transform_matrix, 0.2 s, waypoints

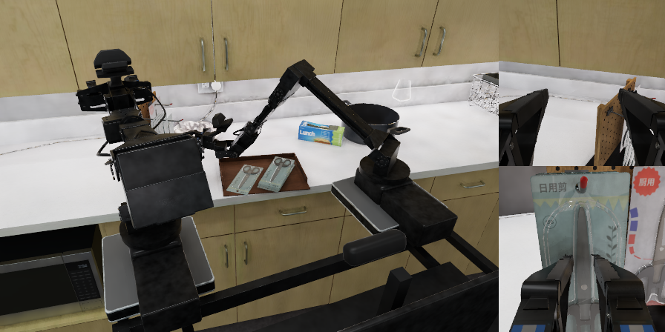R 500 147 189, 56 82 10, 83 -56 1, 18. L 294 312 466, 100 7 5, 7 -100 -1, 65. Camera -591 313 747, 79 -32 -53, -37 -93 0
right matrix: -0.064 0.825 0.561 0.500 -0.082 -0.565 0.821 0.147 0.995 0.006 0.104 0.189; gripper: 0.018
left matrix: -0.047 0.066 0.997 0.294 -0.008 -0.998 0.066 0.312 0.999 -0.005 0.047 0.466; gripper: 0.065

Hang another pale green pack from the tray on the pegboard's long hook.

right matrix: -0.064 0.827 0.559 0.505 -0.087 -0.562 0.822 0.154 0.994 0.004 0.108 0.191; gripper: 0.013
left matrix: -0.046 0.066 0.997 0.294 -0.009 -0.998 0.066 0.311 0.999 -0.005 0.047 0.466
